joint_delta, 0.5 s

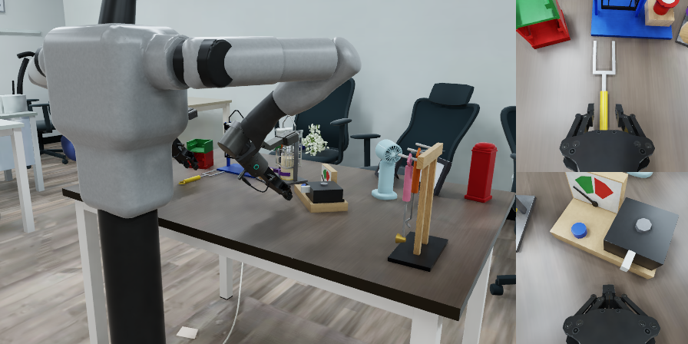R joints 93 27 -134 -119 128 -44 -77, 410 -167 30, 66 -24 -71, -34 -94 0, 0. L joints -74 68 104 -123 -109 8 54, 437 237 56, 65 -1 -76, -2 -100 0, 34. Camera -606 -781 417, 79 56 -26, 58 -81 0

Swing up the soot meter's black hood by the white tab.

R499503495507499502505500 L500500500500500500500499
